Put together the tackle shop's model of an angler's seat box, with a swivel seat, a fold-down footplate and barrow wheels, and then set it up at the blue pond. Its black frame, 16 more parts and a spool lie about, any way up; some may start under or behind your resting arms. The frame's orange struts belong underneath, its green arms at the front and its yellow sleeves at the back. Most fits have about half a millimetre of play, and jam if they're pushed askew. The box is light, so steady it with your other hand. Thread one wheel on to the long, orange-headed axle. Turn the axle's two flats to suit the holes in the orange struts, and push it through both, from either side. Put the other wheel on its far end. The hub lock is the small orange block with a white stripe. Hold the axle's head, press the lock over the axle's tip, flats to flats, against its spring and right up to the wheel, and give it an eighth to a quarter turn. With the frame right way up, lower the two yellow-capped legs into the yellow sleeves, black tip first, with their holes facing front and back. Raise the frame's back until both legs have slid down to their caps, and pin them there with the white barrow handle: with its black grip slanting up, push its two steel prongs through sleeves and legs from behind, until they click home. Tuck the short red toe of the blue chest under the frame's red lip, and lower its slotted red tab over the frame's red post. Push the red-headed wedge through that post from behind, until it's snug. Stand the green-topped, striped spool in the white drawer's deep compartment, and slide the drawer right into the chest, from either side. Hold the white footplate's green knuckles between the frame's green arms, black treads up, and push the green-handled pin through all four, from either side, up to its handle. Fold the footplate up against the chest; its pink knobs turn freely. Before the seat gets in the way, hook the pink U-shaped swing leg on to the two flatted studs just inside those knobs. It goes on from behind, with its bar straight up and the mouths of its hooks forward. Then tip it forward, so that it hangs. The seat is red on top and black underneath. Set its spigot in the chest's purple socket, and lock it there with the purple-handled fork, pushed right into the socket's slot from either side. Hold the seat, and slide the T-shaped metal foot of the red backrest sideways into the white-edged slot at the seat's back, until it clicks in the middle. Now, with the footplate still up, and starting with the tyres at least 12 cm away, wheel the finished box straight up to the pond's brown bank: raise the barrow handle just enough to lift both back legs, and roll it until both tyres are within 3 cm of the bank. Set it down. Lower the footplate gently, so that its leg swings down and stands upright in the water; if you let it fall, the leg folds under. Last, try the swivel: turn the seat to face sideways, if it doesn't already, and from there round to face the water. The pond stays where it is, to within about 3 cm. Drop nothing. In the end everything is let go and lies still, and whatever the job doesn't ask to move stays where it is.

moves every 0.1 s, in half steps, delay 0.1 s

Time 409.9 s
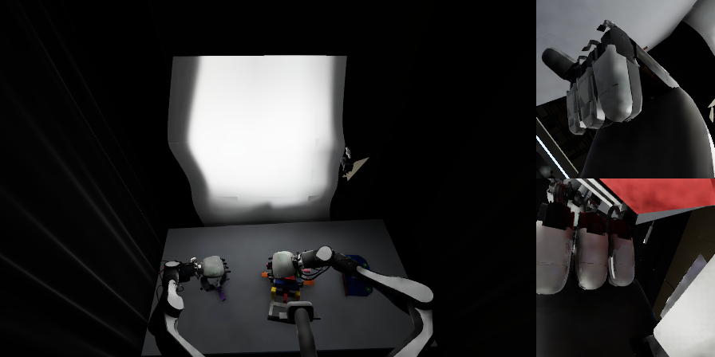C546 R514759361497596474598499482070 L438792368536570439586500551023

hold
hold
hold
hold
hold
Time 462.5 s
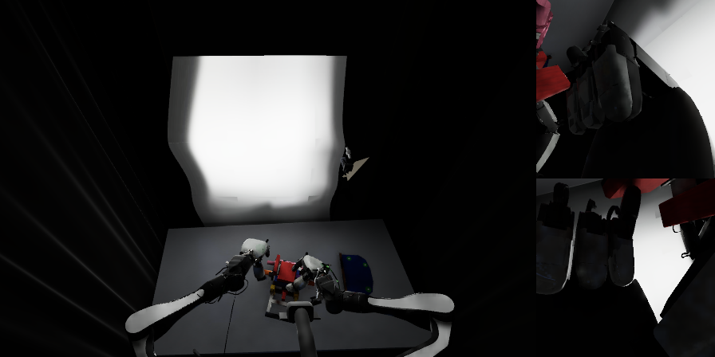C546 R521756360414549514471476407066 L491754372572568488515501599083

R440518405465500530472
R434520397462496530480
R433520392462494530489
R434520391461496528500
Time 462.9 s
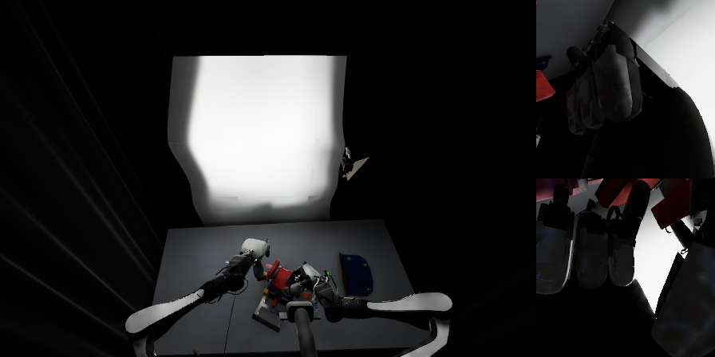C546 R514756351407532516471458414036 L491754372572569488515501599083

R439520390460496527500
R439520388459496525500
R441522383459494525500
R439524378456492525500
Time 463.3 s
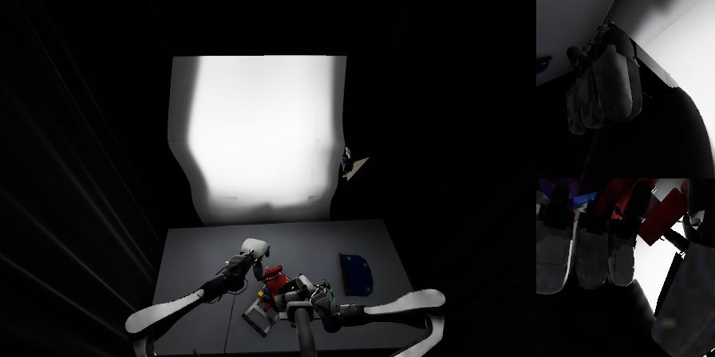C546 R506755342403514521475440424034 L491754372572569488515501599083

R443524379455492523500
R450526382453494522500
R457530384454496519500
R461534383451498518500
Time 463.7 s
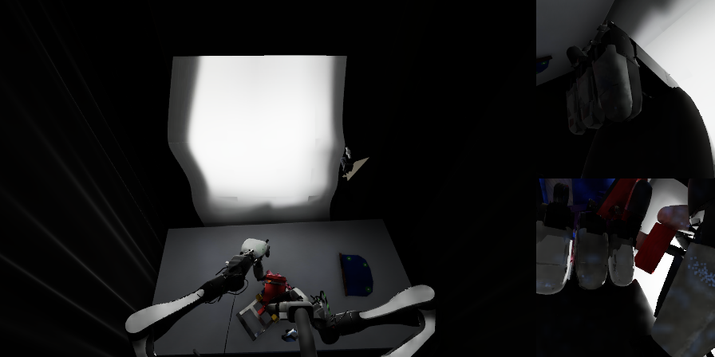C546 R498753332403498525485426435034 L491754372572569488515501599083

R467538381447500517500
R474546383443502515500
R481556385436504512500
R494566395435510508500
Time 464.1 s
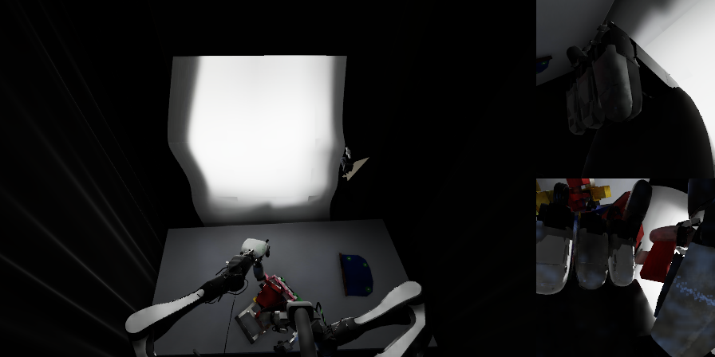C546 R491752321406485530498414450034 L491754372572569488515501599083

R504558431449518507500
R512560460457524503500
R522572473456528502500
R528586470449530500500
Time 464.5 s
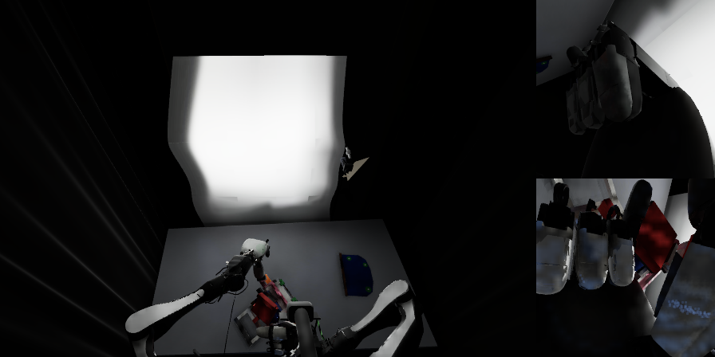C546 R489753312411479541507406466034 L491754372572569488515501599083

R540606473445532495500
R554630475436536490500
R553636471434528481500
R551644465431520471500
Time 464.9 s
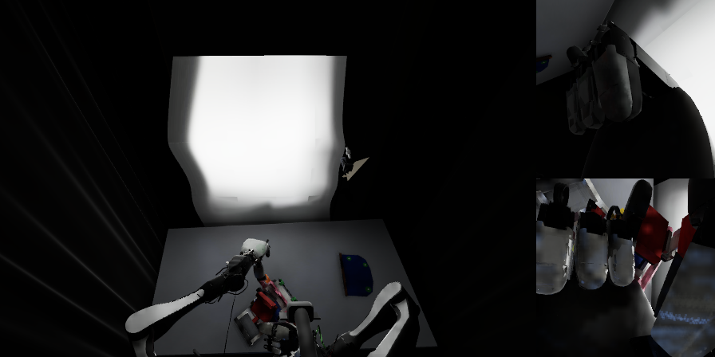C546 R490750314421463549519409464034 L491754372572568488515501599083

R551646465426520464500
R553646463423522464500
R553646463423522464500
R553646463423522464500
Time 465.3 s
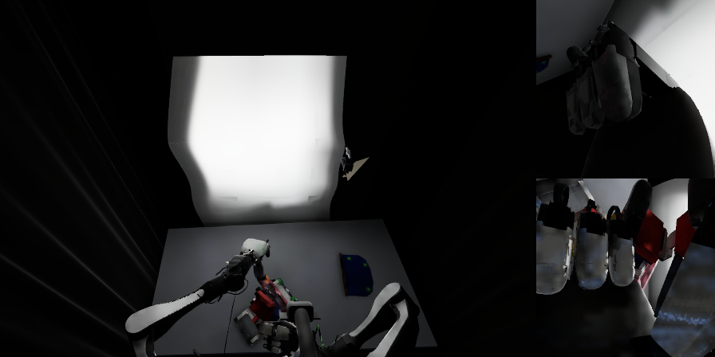C546 R490749314421461548521410461034 L491754372572568488515501599083

R553646463423522464500
R553646463423522464500
R553646463423522464500
R553648463423522464500
R553648463423522464500
R553648463422522462500
R553648463422522462500
R500500500500500500500
hold
R493504491
R495506491
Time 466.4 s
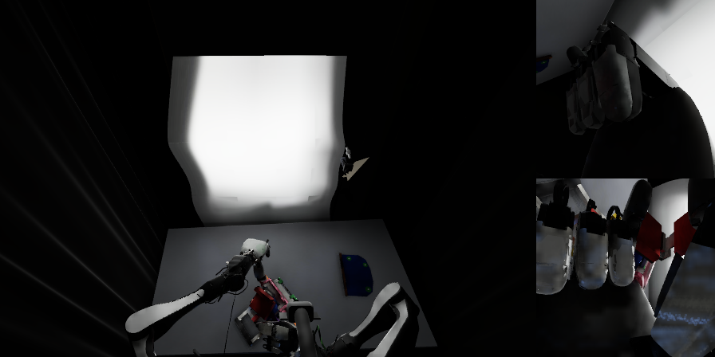C546 R490750314421462548521410463034 L491754372572568488515501599083

R493496495
R497496500
R497496500
hold
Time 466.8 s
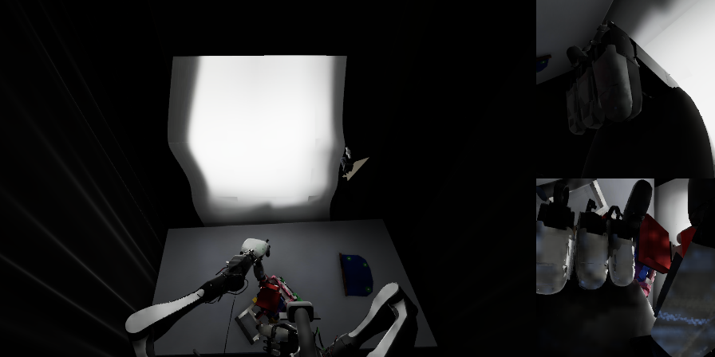C546 R489751313421464549520409464034 L491753372572568488515500599083

L507500505
L514502512
L521502514
L522502515
L521502514
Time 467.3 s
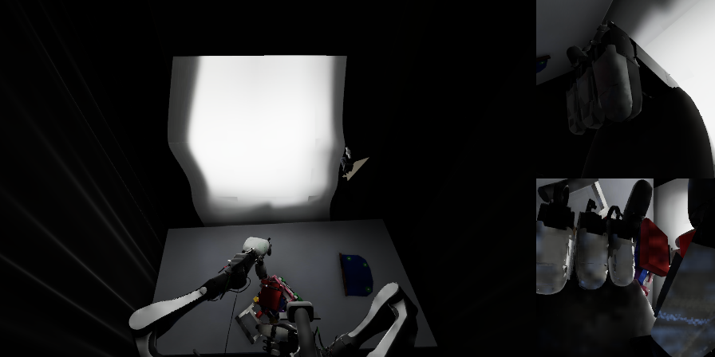C546 R489751313421464549520409464034 L493754374572569488515501599083

L521502514
L520502512
L520504512
L521504511
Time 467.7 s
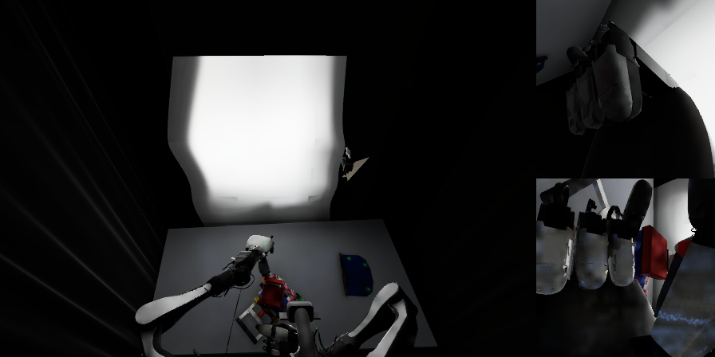C546 R489751313421463549520409464034 L496754378571569489515500599083

L525506509
L531506506
L524506511
L521506514
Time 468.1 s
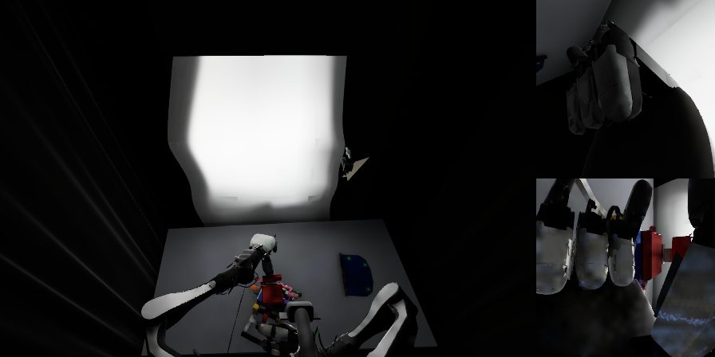C546 R489751313421463549520409464034 L500756379571569488516501599083

L520504515
L520504515
L518506514
L516506513
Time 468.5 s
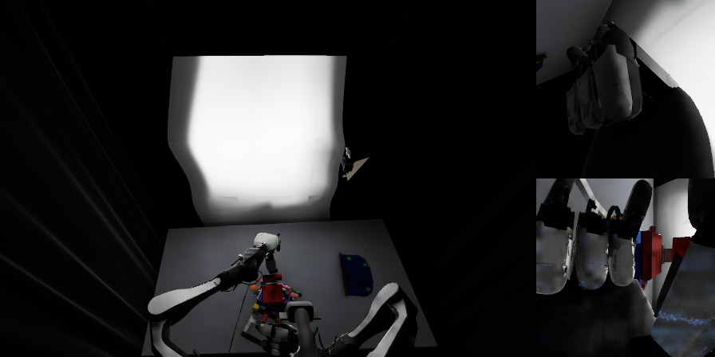C546 R489751313421463549520409464034 L503757381572568487516501599083

L516504513
L514504512
L513502510
L511500511
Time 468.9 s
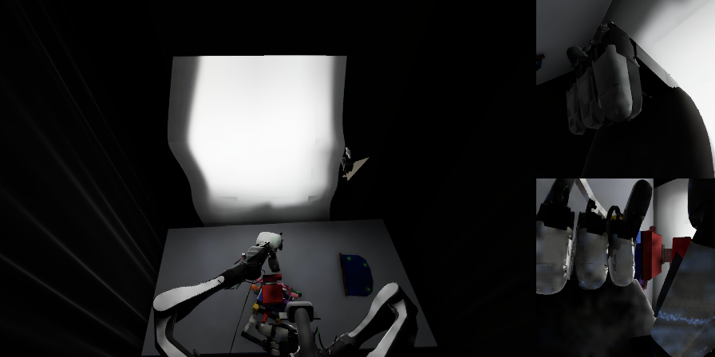C546 R489751313421463549520409464034 L505758383572568487516501599083

L511498511
L507496509
L504498505
L501496504
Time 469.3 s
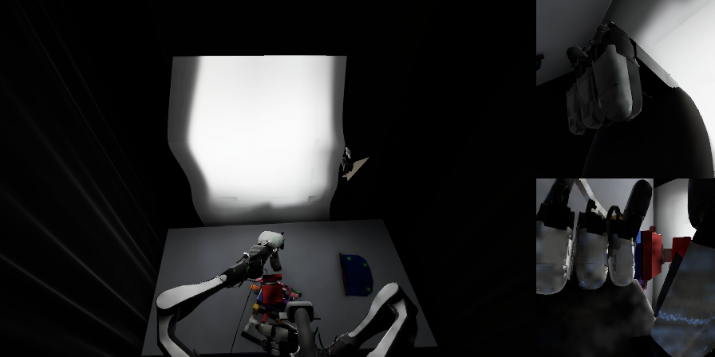C546 R489751313421463549520409464034 L507759384572569487516502599083

L501496504
L501496504
L502496503
L502496503
L501498502
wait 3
L473490511498490504500
L448480521497478505500
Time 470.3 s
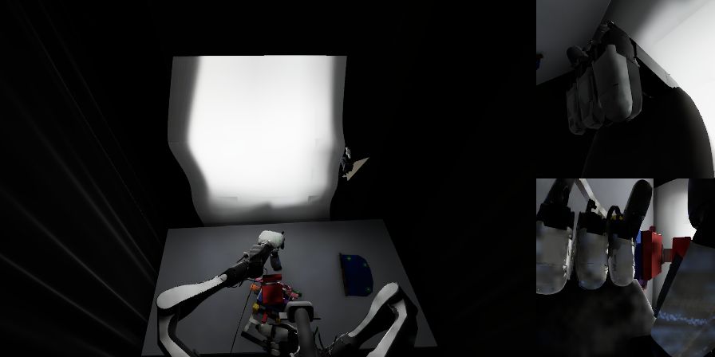C546 R489751313421463549520409464034 L507758385571569488515502599083

L429482520495470507500
L417494515493470508500
L429502507493474508500
L433500502494476505500
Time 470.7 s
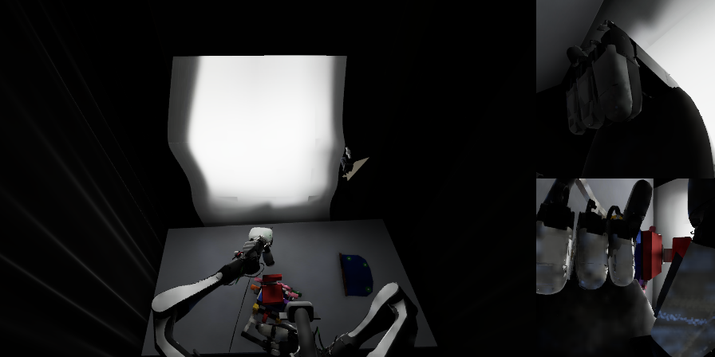C546 R489751313421463549520409464034 L497755388570571497501504600083

L428498499494474505500
L435496498492476503500
L428496496492474503500
L425494493491472502500
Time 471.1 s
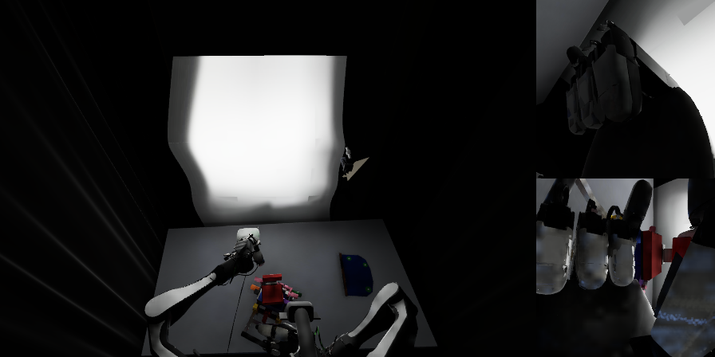C546 R489751313421463549520409464034 L483755388567574505482509598083

L433494492492474503500
L432492485490474500500
L431488478488472497500
L447490481490476497500
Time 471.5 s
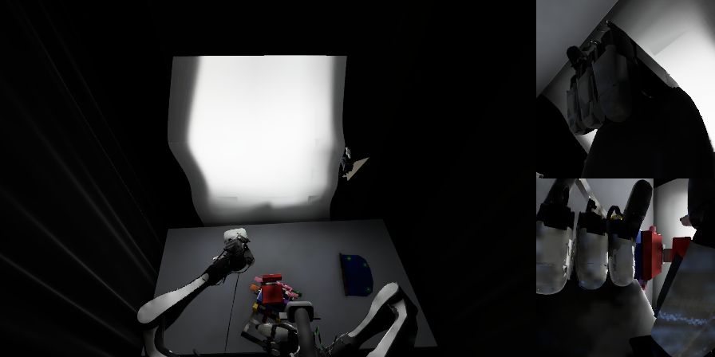C546 R489751313421463549520409464034 L470754386565575512465515592083

L456486474490478490500
L469478464486478483500
L507476461486488476500
L540478466489498473500
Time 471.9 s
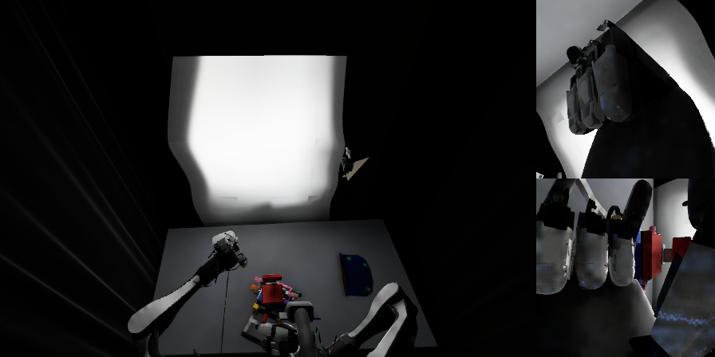C546 R489751313421463549520409464034 L463751381569571516454526585083

L552482472494504477500
L563488473496512482500
L567492475497516487500
L575492476499518488500
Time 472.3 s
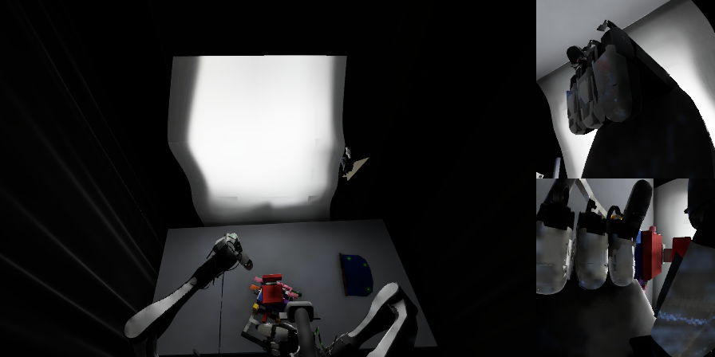C546 R489751313421463549520409464034 L472748376578562511460535585083

L556494484501514492500
L555498479499516496500
L562502472499518498500
L569502468499520498500
